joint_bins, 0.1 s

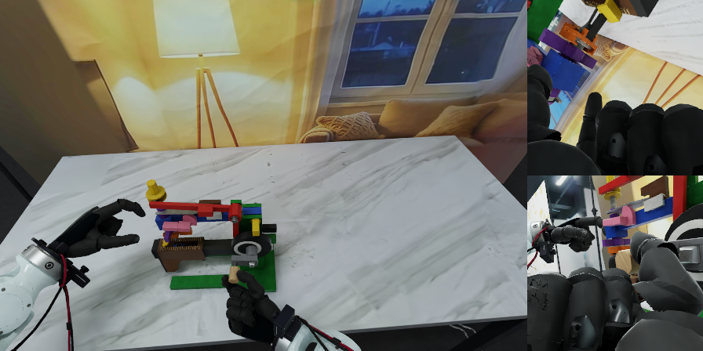R joints -102 -74 54 -92 98 17 8, 350 56 159, 86 24 46, 1 -90 44, 16, tips 20 -131 199, 27 -142 195, -1 -111 118, 8 -116 107, 22 -114 97. L joints -80 37 99 -87 12 -35 7, 445 261 204, 5 -97 -22, 100 4 6, 45, tips -23 128 202, -11 174 196, -10 125 107, -2 127 93, 8 125 80. Camera 77 -4 704, 72 -1 -70, -4 -100 -2

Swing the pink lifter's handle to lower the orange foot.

128 128 128 128 128 128 128 0 128 128 128 128 128 128 128 128 128 128 128 128 128 128 128 136 129 124 122 130 131 131 124 128 128 128 128 128 128 128 128 128 128 128 128 128 128 128
